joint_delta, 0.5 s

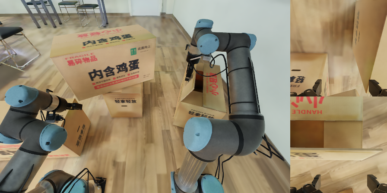R joints 81 -75 48 -62 -90 -78, 567 -300 501, 0 0 -100, -94 35 0, 88. L joints 72 -126 112 -103 -81 -16, 378 411 423, 48 1 -88, -1 100 0, 87. Camera -46 -5 973, 68 -2 -73, -3 -100 0

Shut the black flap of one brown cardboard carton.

R499472594432500500500
